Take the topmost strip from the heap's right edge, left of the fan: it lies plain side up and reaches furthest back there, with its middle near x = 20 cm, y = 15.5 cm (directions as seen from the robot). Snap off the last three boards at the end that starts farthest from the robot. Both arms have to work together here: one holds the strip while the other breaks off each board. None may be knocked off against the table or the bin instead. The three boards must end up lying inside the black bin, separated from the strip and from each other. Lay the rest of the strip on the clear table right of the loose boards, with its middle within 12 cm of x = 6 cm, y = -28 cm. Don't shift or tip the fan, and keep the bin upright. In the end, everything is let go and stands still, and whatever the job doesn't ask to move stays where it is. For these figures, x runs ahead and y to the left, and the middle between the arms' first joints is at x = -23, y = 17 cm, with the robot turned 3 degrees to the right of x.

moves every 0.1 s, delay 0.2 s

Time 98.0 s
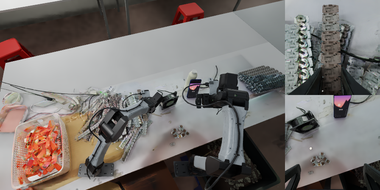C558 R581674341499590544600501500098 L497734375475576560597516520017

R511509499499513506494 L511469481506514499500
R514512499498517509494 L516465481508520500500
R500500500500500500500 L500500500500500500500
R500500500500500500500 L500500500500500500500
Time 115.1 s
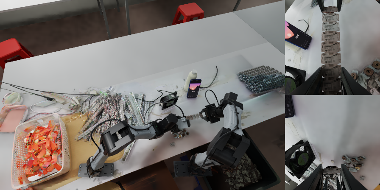C558 R589718343465589529526539412029 L562725339575547546526544414030

R499493499498497510490
R501492499499498508490
R504491499500499506490
R505490499500499505490
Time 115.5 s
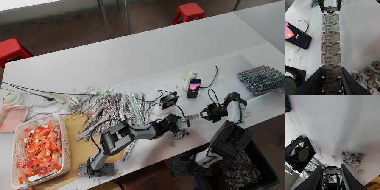C558 R590718344456586525526538411029 L562725339575547546526544414030

R505490499500499504490
R505490499500499504490
R505490498500499504490
R506491498500500504490
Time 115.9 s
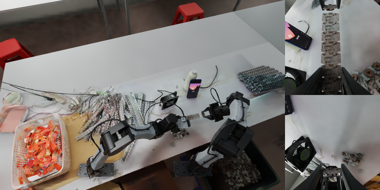C558 R592717344455586525526539412029 L562724339576546546526544414030

R504492498499500504490
R501493497499499504490
R498493497499499504490
R498494497500499504490
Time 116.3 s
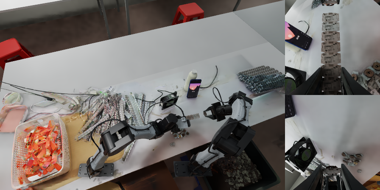C558 R595716344455586525525539412029 L562724339576546546526544414030

R498494497500500504490
R498494498500500503490
R498495498500500503490
R498497499
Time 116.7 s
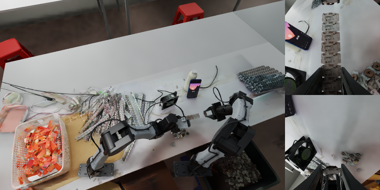C558 R595715344454585525525539412029 L562724339576546546526544414030

R499498499
hold
hold
hold
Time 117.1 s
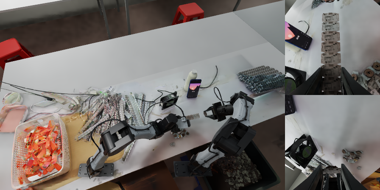C558 R594714344452584524525540412029 L562724339576546546526544414030

hold
R510502495499501497490
R520503489499501495490
R532505481498501492490
R538507476496501489490
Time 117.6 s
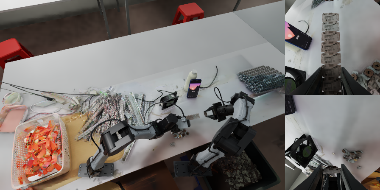C558 R595714343452584525524540412029 L562725339576546546526544414030

R538508475495500488490
R537509474495499488490
R538509474495498488490
R539509473494498488490
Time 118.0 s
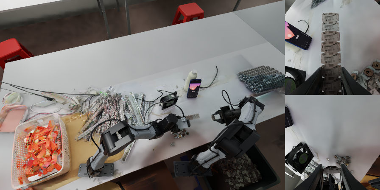C558 R607715337460588526523537410029 L562725339576546546526544414030

R541509473494498487490
R541509472494498487490
R540509473494499487490
R542509474495499486490
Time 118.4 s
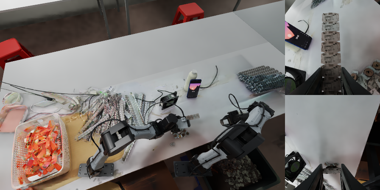C558 R619717329469592523526531408029 L562725339576546546526544414030

R544509475495499486490
R545508476495499485490
R546508476495499485490
R546509476495499485490
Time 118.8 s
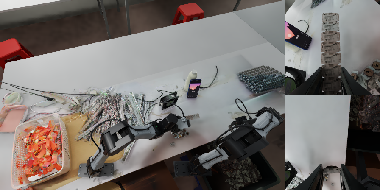C558 R630719320479596519527525407029 L562725339576546546526544414030

R546509476495499485490
R547511476495499485490
R547513476495499484490
R547514477495499484490
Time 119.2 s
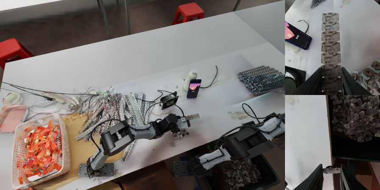C558 R642722313489598516528519406029 L562725339576546546526544414030

R547517478495500483490
R546521478494500482490
R545523478494501482490
R541529478494501484490
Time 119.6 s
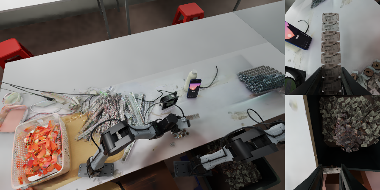C558 R654725305501599513529512405029 L562725339576546546526544414030

R540533479494501485490
R539534480494501485490
R537536482495501488490
R535537484497500490490
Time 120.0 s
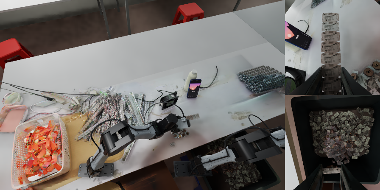C558 R664734299513599510529506404029 L562725339576546546526544414030

R533539485498500492490
R528541487498500494490
R524543489498500494490
R521542491498500495490
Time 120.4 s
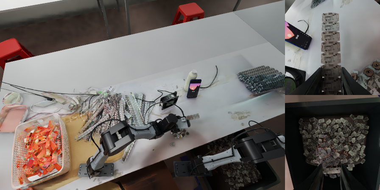C558 R672746294517598508528503404029 L562725339576546546526544414030

R519543492498500494490
R516544493498500495490
R515545494498500495490
R512546494498500495490
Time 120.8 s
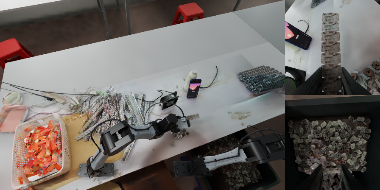C558 R677760291517598507528502404029 L562725339576546546526544414030

R511546495499500495490
R511545495499501494490
R510545496499501495490
R509546497499501495490
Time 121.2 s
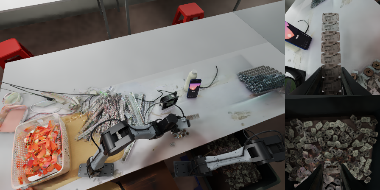C558 R678774290517598507529502404029 L562725339576546546526544414030

R510545497499501495490
R513541497499501494490
R516533498499501493490
R517527498499501493490
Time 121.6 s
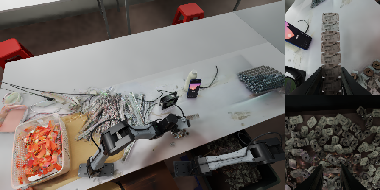C558 R677790289516599507529502404029 L562725339576546546526544414030

R515521498499501493490
R513517498499501494490
R510515497499501495490
R509513497499501495490
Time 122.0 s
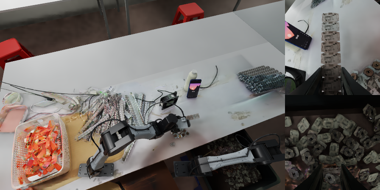C558 R679799289518598507529501404029 L562725339576546546526544414030

R508512497499501496490
R507511497499501496490
R507511498499501496490
R506511498499500496490
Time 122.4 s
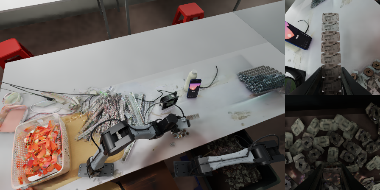C558 R680803289519598507529501404029 L562725339576546546526544414030

R506510498499500497490
R506507498499501497526
R506504498499501497526
R504503498499501497523
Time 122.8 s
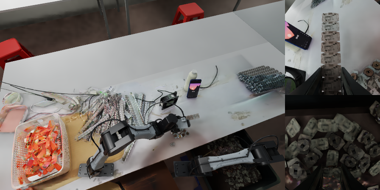C558 R680806289519598507529501404030 L562725339576546546526544414030

R504503498499501497500
R504503498499501497500
R504503498499501497500
R502503498
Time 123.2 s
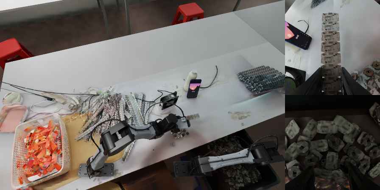C558 R681806289519598507529501404053 L562725339576546546526544414030

R501502498
R499502498
R498502498
R496502498
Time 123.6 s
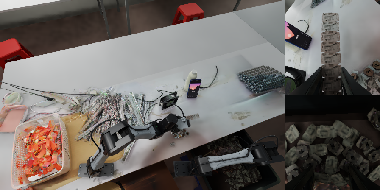C558 R682806289522597507529500404053 L562725339576546546526544414030

R495502499
R496501499
hold
hold
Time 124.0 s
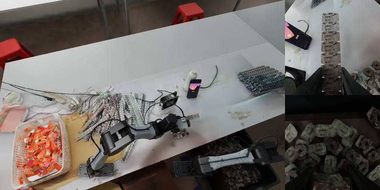C558 R682807289522597506529500404053 L562725339576546546526544414030

hold
R499488501
R498476501
R498454502502500501500
R505431504
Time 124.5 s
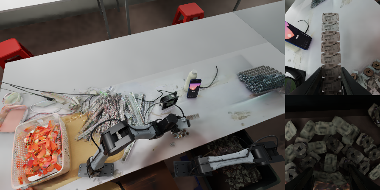C558 R680807288521598506529500404053 L562725339576546546526544414030

R513413506503500497500
R513409507504500498500
R503415507504500501500
R492422506504500504500
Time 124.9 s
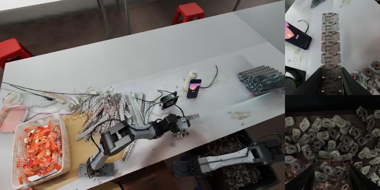C558 R680791288520598506529500404053 L562725339576546546526544414030

R485425506504500505500
R483424508504500505500
R479423512505500505500
R476422515505499504500
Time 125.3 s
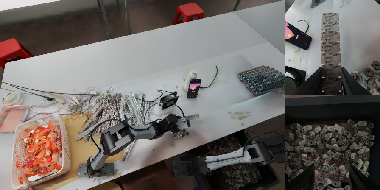C558 R680769289520598508529502404053 L562725339576546546526544414030

R472424520505499504500
R468425525505499503500
R461431532507500504500
R454436534509501505500
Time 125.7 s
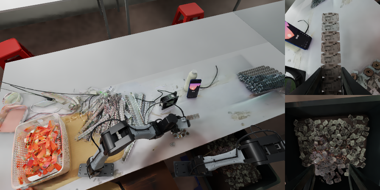C558 R674749291516598511528506404053 L562725339576546546526544414030

R453448532509502505500
R452460529509502506500
R453469527508503507500
R453475527508503506500
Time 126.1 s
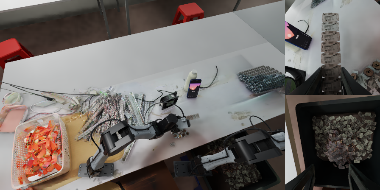C558 R663731301515597517528512405053 L562725339576546546526544414030

R454476528508503505500
R455476528508502504500
R457477529508502503500
R457480528508503503500
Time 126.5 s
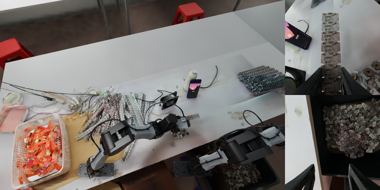C558 R650726308509597522525519405053 L562725339576546546526544414030

R455482528508503504500
R456483528508503503500
R457483528508503503500
R457484527508504503500
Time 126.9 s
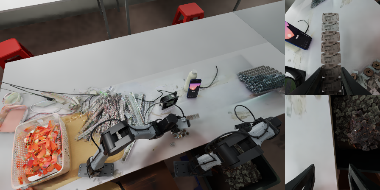C558 R637723317506596527523524406053 L562725339576546546526544414030

R459484528508504502500
R460484528508504502500
R461483528508504502500
R462483528509504502500
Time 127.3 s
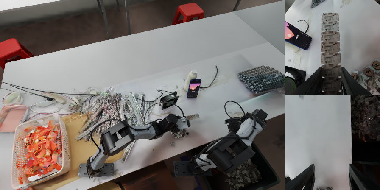C558 R624721324503595530521529407053 L562725339576546546526544414030

R462484528509505502500
R462484528509505502500
R462485528509505502500
R463485527509505501500
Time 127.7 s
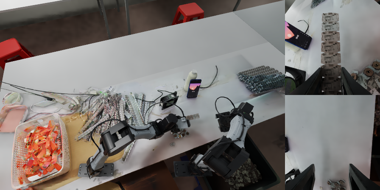C558 R611719333501594535519534408053 L562725339576546546526544414030

R467486523508505501500
R470488518507503500500
R474491513506501500500
R482492508504501499500
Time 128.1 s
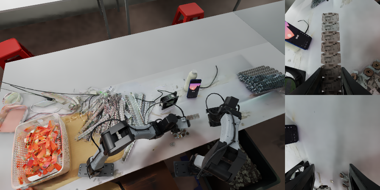C558 R598717340497592539517539409053 L562725339576546546526544414030

R484494505503499499500
R486494504503497499500
R484495503503495499500
R487494502503496498500
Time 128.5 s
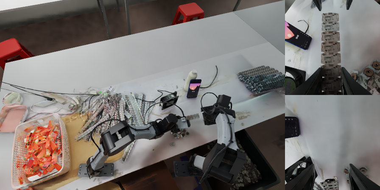C558 R591718342496592539517539410054 L562725339576546546526544414030

R489494502503496498500
R490493502504497498500
R491494502504497498500
R490494501504496498500
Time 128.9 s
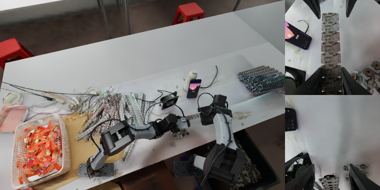C558 R587719342493592538520538410054 L562725339576546546526544414030

R491493502503496498500
R492493502503497498500
R494492502504497498500
R497492502504498498500
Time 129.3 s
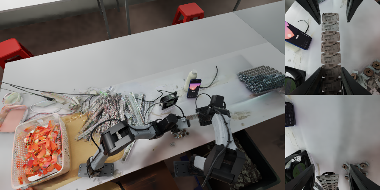C558 R584720342492593537523538410054 L562725339576546546526544414030

R498492502504499498500
R498491503504499498500
R498491503504499498500
R498491503504499498500
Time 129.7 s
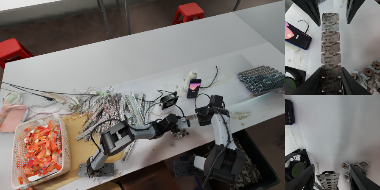C558 R584721342492593536523537410054 L562725339576546546526544414030

R499492502504499498500
R500495502
R500498501
hold
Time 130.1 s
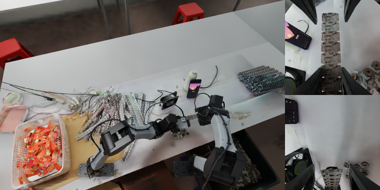C558 R583719342493592539525540412054 L562725339576546546526544414030

hold
hold
R500501500499500501460
R500501500499500501460
R500500500499500501465
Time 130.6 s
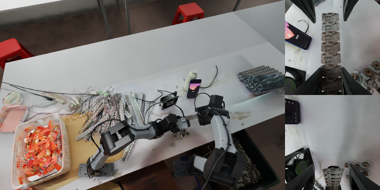C558 R583718342493591540525540412044 L562725339576546546526544414030

R500500500500500501472
R500500500500500501472
R500500500500500501472
R495500497498496505490
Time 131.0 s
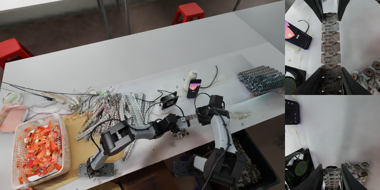C558 R583718342494591540525540412029 L562725339576546546526544414030

R489500495497492509490
R489499495496490513490
R490496495496490515490
R491495495495489517490
R491494495496489517490
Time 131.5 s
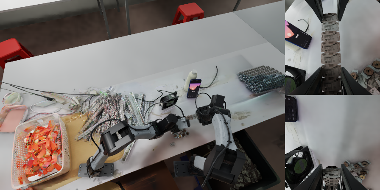C558 R583719342487592538526540412029 L561725339575547546526544414030

R491494495496489517490
R491494495496490517490
R490494495496490518490
R490494495496490519490
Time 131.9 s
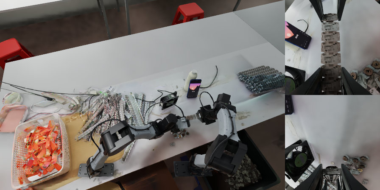C558 R584719342472590532526539412029 L562725339576547546526543414030

R493494497497492516490
R496495500497494512490
R498494500499496508490
R501494500499498506490
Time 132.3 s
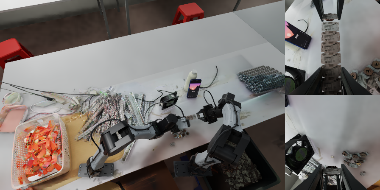C558 R585719343458587526526539412029 L562725339576547546526543414030

R504492500500499504490
R505491500500499504490
R505492499500499503490
R505492498499498503490
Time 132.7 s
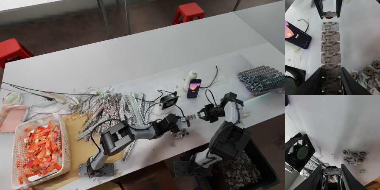C558 R586719344454586525526539412029 L562725339575547546526544414030

R505493497499498503490
R505493497499499503490
R503494496499499503490
R500495496499499503490
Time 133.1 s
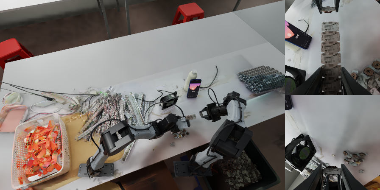C558 R589717344454585525526540412029 L562725339576546546526544414030

R498496497499499503490
R498496497499499503490
R498496497499499503490
R498496497499499503490
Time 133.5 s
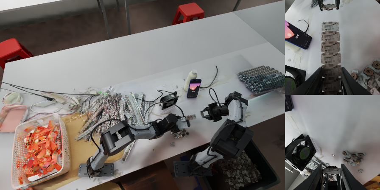C558 R590717344454585525526540412029 L562725339576546546526544414030

R498497498
R497498498
R498499499
hold
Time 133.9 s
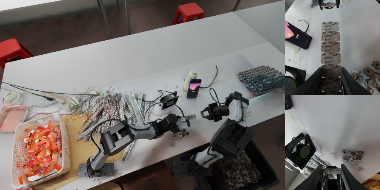C558 R590716344452585524526540412029 L562725339576546546526544414030

hold
hold
hold
R511501494500501497490
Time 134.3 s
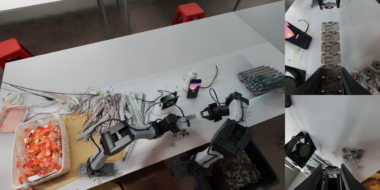C558 R589716343451584523526540412029 L562725339576546546526544414030

R521502487499502495490
R531504480497502492490
R536505474496502489490
R536506473496501488490
R537506472495500487490
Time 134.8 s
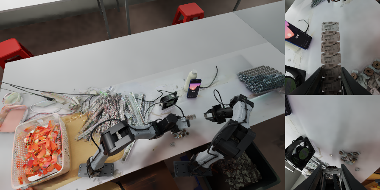C558 R596717340455586525524539411029 L562725339576546546526544414030

R538505471495500486490
R538505470495500486490
R540504470495500486490
R541504471495500485490
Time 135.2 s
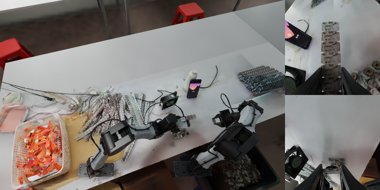C558 R608719332464590523524533409029 L562725339576546546526544414030

R541503472495500485490
R541504472495500485490
R543505473495500485490
R545505473495500485490
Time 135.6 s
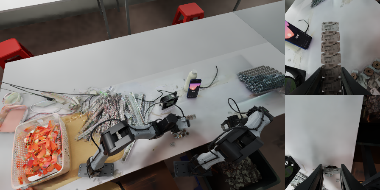C558 R619720323474594520524527407029 L562725339576546546526544414030

R546507474495500485490
R546508474494500485490
R546509474494500484490
R546511475494501484490
